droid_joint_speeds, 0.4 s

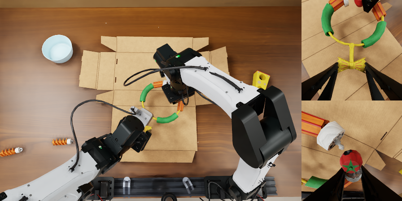R joints 32 115 83 -62 7 7, 308 -77 70, -1 -13 -99, 42 -90 11, 32. L joints -45 67 20 -6 -5 -11, 197 60 62, 46 -39 -80, -57 -82 7, 61. Camera 65 30 788, 30 0 -95, -1 -100 0

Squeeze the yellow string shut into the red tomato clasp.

[0.01, 0.09, 0.14, -0.03, 0.00, -0.11, 0.77, 0.01, -0.01, -0.01, 0.02, 0.04, 0.07, 0.46]
